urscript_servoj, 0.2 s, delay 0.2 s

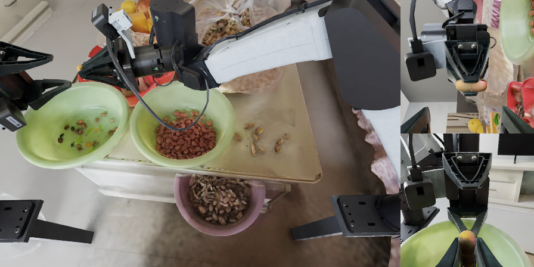R joints 58 139 101 37 -45 0, 237 188 179, -23 97 -2, 97 23 -2, 13. L joints -4 73 12 60 72 90, 226 245 184, 24 -97 0, -1 0 -100, 57. Camera -68 -20 437, 53 -2 -85, -2 -100 1
servoj([1.0117, 2.4331, 1.7634, 0.6468, -0.7931, -0.0002]) # right
rq_move(220) # right
servoj([-0.0678, 1.2654, 0.2028, 1.0492, 1.2620, 1.5669]) # left
rq_move(106) # left

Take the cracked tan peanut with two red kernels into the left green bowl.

rq_move(225) # right
servoj([-0.1701, 1.3395, 0.2066, 1.1227, 1.1593, 1.5639]) # left
rq_move(107) # left
